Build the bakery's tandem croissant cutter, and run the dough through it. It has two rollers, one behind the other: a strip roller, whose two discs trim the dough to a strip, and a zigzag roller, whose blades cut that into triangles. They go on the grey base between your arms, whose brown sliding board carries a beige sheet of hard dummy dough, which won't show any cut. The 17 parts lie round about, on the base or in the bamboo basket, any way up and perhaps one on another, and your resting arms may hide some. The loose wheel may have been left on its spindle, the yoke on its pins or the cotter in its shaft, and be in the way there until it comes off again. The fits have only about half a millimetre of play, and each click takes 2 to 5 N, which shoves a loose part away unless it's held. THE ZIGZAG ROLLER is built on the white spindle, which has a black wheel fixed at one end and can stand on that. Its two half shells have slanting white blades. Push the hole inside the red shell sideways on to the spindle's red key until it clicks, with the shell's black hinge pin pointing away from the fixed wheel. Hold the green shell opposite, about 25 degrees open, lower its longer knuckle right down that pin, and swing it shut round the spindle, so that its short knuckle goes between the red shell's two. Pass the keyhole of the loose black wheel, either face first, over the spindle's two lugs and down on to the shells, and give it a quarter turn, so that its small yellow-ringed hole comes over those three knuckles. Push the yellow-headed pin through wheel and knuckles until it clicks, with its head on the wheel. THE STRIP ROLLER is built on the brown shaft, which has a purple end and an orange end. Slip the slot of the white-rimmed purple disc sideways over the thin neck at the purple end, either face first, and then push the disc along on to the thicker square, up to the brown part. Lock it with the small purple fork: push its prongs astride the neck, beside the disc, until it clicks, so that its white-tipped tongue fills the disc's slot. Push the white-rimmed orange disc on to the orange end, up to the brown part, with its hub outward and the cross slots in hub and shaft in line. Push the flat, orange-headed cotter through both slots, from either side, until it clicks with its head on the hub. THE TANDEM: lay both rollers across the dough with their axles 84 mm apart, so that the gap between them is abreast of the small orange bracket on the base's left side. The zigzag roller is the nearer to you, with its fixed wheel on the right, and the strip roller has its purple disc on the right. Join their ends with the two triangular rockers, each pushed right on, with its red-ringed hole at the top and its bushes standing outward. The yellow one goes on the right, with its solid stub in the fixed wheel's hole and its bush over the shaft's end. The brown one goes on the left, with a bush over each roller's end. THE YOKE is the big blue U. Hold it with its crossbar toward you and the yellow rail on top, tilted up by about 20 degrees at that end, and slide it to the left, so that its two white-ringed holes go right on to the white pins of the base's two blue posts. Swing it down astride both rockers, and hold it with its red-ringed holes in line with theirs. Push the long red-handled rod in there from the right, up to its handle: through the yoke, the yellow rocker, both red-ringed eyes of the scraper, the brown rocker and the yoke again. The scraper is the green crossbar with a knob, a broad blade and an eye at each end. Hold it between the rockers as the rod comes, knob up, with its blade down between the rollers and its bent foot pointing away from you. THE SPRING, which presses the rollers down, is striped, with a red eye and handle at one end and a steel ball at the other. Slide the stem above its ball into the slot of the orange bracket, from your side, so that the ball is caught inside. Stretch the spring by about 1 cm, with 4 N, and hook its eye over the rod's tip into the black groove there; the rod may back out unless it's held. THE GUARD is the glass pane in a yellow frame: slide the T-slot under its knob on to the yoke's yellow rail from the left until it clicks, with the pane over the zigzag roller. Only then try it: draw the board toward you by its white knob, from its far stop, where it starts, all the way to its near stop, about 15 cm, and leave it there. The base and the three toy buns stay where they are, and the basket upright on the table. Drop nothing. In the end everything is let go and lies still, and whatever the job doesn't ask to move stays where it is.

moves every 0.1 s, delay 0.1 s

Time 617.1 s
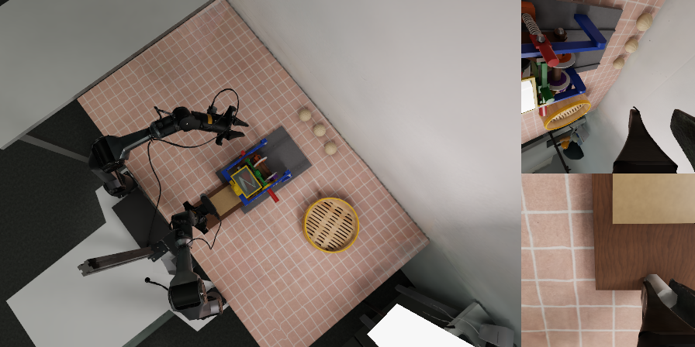C582 R443843258508600506558501418021 L489790334580560501540445573032

R502499501500499500515
R510497506502498497500
R511497507502498497500
R509497506502498497500
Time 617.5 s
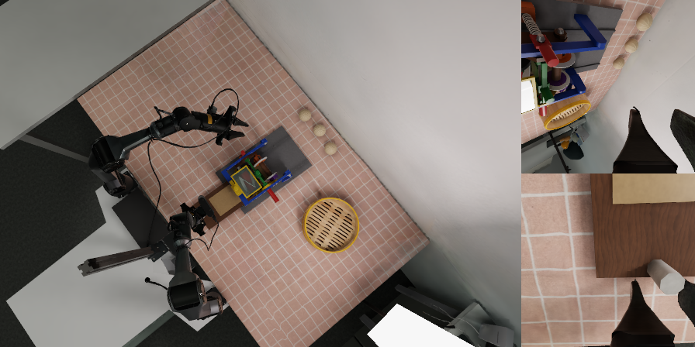C582 R440844257505600505557501418039 L489790334580560501540445573032

R507498505
R504498504
R501498503
R500499502
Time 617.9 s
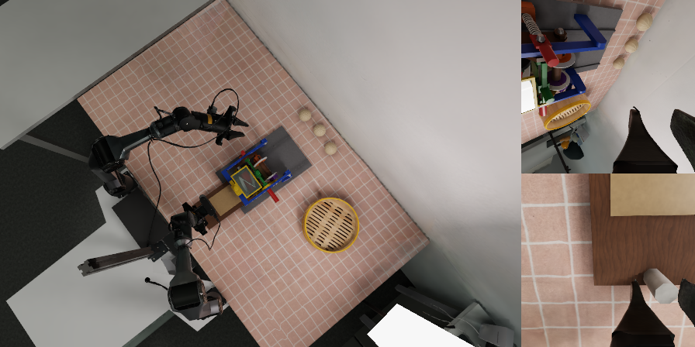C582 R442844258507600506558500418039 L489790334580560501540445573032

hold
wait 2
R499489499
R498477498
R509468502501498498500
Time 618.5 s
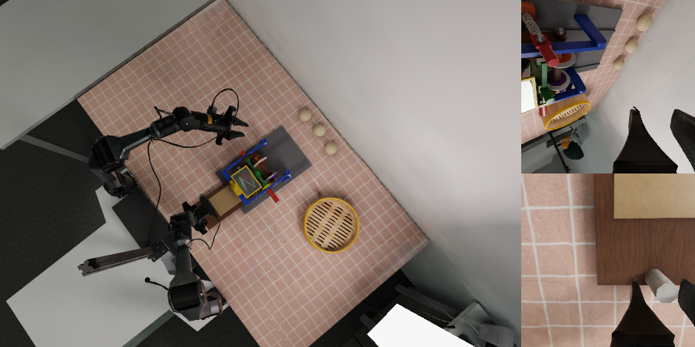C582 R442842258507599507558502419039 L489790334580560501540445573032

R520465504502496496500
R531470506503495494500
R538475506503495493500
R540478506503494492500
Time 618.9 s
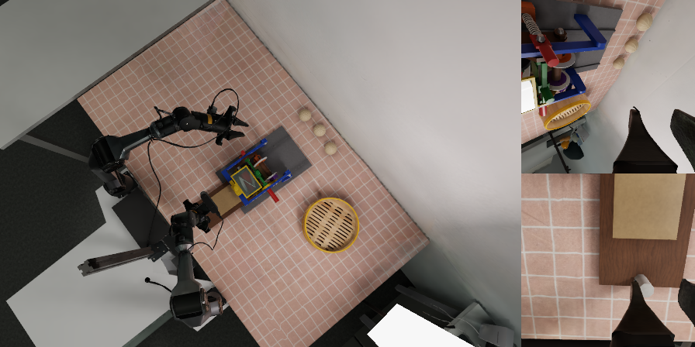C582 R449830261511599512561503421039 L489790334580560501540445573032

R528486503502495494500
R535481503503495492500
R545475503504494490500
R556467502504493487500
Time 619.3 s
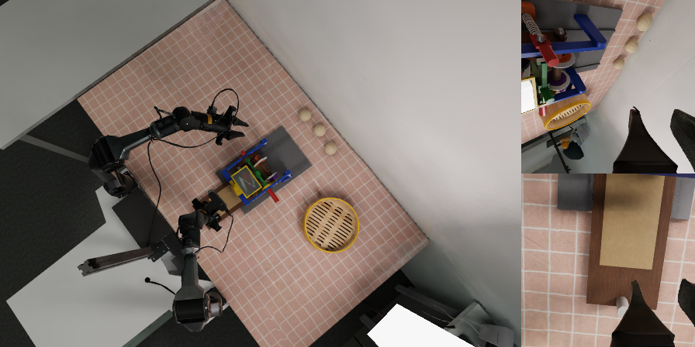C582 R460824263518597517566501425039 L489790334580560501540445573032

R560465499503493485500
R560464494502493484500
R559464490501494484500
R556465486499495484500
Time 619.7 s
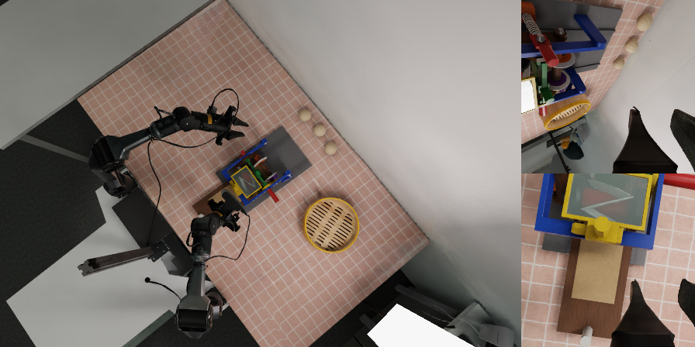C582 R480812264531592524571494430039 L489790334580560501540445573032

R553465484498496484500
R542472484498497487500
R533477486498498490500
R518487491498498494500
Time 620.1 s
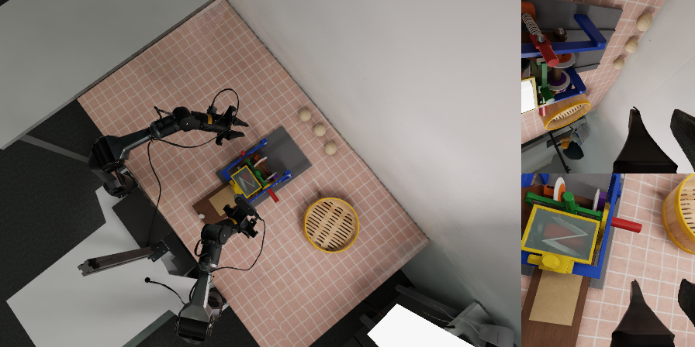C582 R496801259545586525572482433039 L489790334580560501540445573032

R508494495499499497500
R502499498
hold
hold
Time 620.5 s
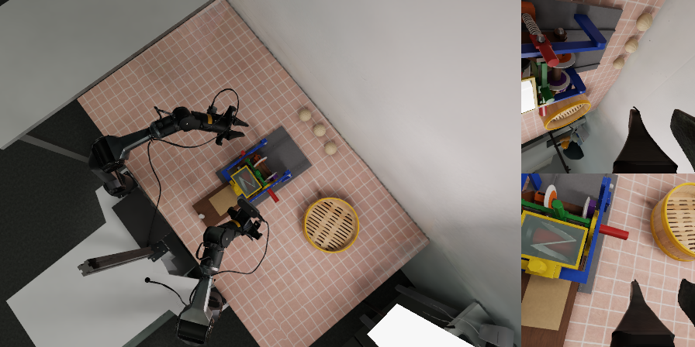C582 R500799257548584525572479434039 L489790334580560501540445573032

hold
hold
hold
hold
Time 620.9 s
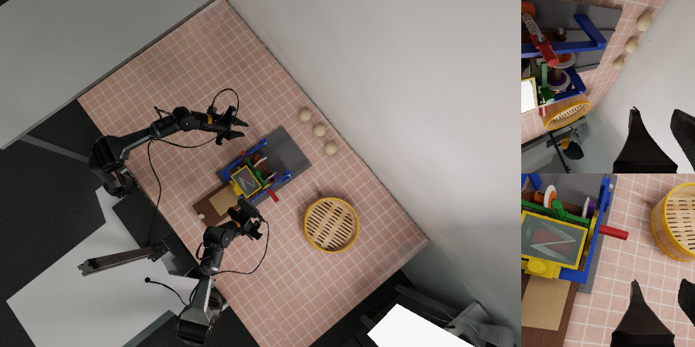C582 R500799257548584525572478434039 L489790334580560501540445573032

hold
hold
hold
hold
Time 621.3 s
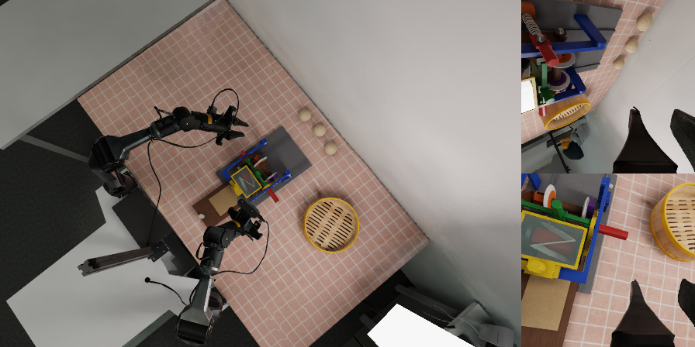C582 R500799257548584525572478434039 L489790334580560501540445573032

hold
hold
hold
hold
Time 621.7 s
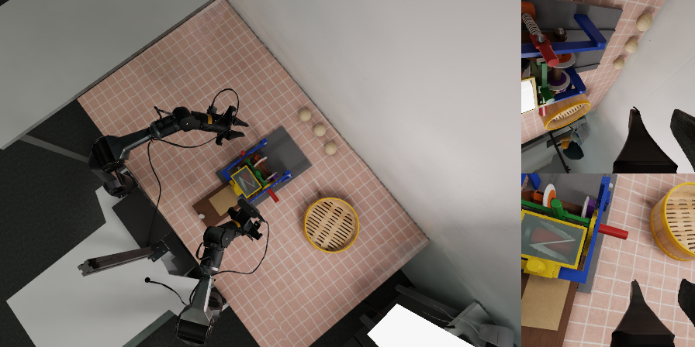C582 R500799257548584525572478435039 L489790334580560501540445573032

done
